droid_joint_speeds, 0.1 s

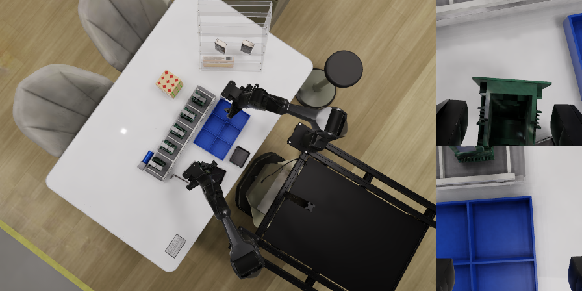R joints 12 98 -83 -3 51 19, 408 -203 164, 39 5 -92, -1 -100 -6, 69. L joints -30 102 -72 13 40 -28, 373 122 115, 47 -10 -88, -22 -98 0, 50. Camera 326 31 1187, 3 -4 -100, -83 -56 0

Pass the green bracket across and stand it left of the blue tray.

[-0.02, -0.04, 0.12, -0.13, -0.15, -0.09, 0.22, 0.01, 0.00, 0.00, -0.03, -0.01, 0.03, 0.61]
